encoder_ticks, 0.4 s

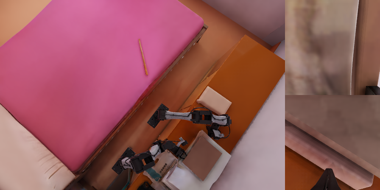R joints -147 153 121 -78 56 99, -442 -349 365, -29 80 -52, 86 45 22, 0. L joints -117 116 50 64 60 -91, -335 -100 513, -100 -4 -2, -2 -6 100, 52. Camera 56 -87 1728, 12 -15 -98, -79 -62 0
375,3791,3421,1159,2687,3178,0,717,3369,2615,2772,2734,1016,52

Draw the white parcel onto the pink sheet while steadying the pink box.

408,3763,3477,1063,2650,3194,0,742,3120,2562,2635,2730,987,14
